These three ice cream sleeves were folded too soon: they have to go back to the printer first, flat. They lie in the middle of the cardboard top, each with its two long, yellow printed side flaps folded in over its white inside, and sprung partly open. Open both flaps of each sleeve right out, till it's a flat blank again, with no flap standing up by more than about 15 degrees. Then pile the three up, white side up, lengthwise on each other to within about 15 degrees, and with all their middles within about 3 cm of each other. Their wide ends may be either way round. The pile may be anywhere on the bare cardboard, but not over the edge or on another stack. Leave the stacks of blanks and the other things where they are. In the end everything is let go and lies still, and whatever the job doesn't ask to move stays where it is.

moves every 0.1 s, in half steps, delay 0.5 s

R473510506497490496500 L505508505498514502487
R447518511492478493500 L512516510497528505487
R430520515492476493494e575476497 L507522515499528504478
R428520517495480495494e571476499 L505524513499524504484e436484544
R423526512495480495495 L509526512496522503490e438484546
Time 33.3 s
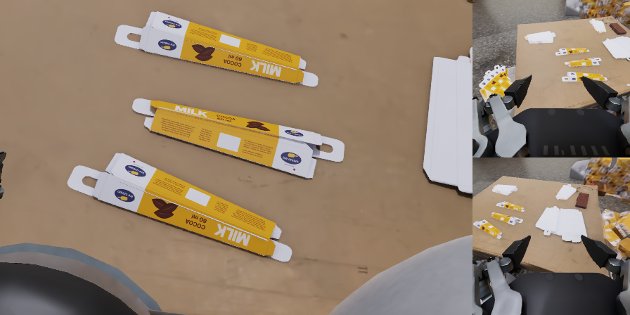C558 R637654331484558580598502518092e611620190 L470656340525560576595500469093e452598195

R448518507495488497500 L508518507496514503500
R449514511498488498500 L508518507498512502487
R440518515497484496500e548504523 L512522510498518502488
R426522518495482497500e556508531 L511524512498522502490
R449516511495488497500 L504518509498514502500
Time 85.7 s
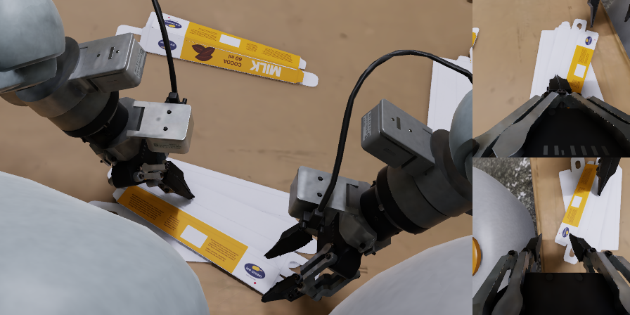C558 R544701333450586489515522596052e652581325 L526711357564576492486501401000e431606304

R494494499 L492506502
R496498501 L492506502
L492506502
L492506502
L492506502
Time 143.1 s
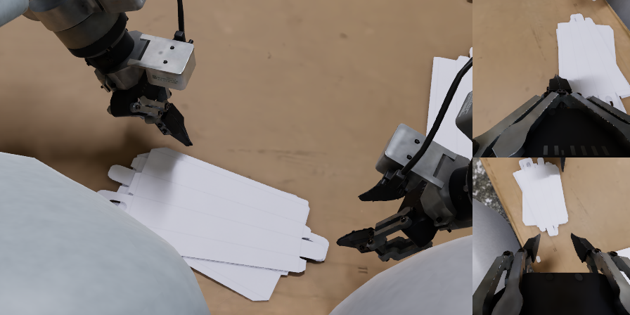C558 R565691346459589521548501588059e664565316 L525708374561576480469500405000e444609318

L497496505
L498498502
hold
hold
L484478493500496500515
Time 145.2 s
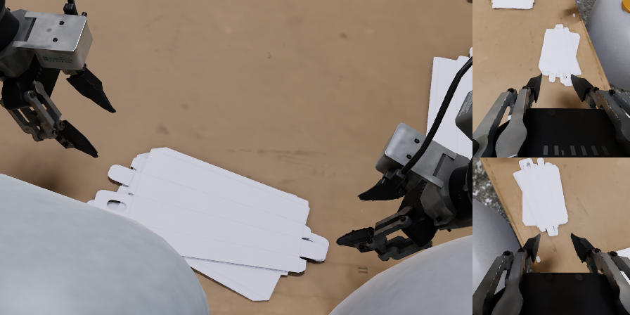C558 R565691346459589521547501588059e664564317 L499689363565575488482500402059e421595297

L493498495
L499500496
hold
hold
hold
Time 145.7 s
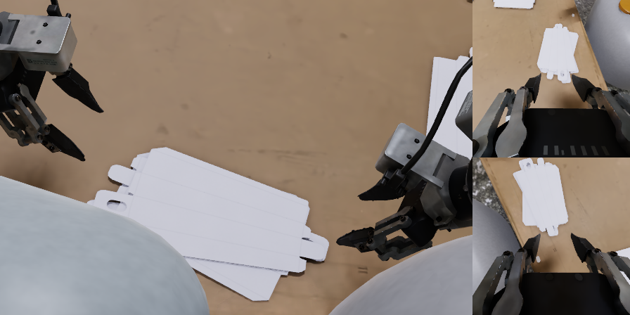C558 R565691346459589521547501588059e664564317 L496688362566574489484501401059e420593295

hold
hold
hold
hold
hold
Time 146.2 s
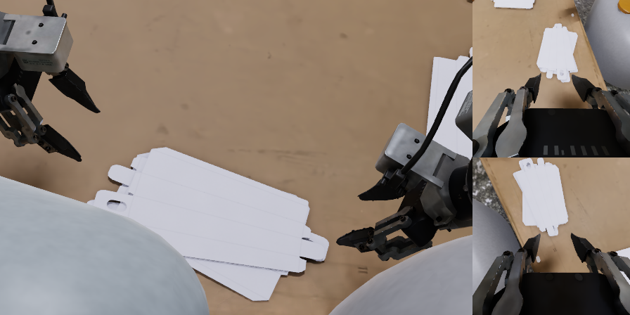C558 R565691346459589521547501588059e664564317 L496688361566574489483500401059e419593294

hold
hold
hold
hold
hold
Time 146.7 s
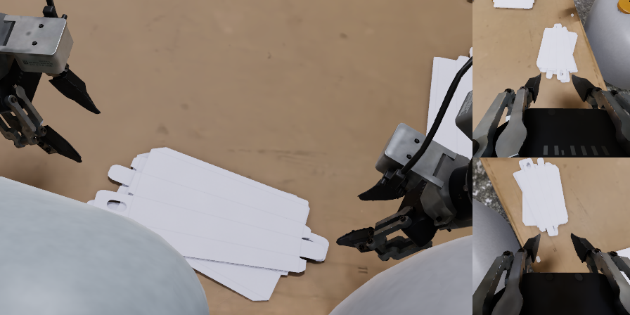C558 R565691346459589521547501588059e664564317 L496688361566574489483500401059e419593294

hold
hold
hold
hold
hold
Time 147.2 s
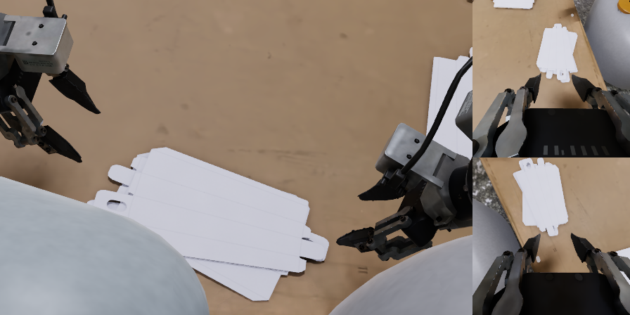C558 R565691346459589521547501588059e664564317 L496688361566574489483501401059e419593294

done
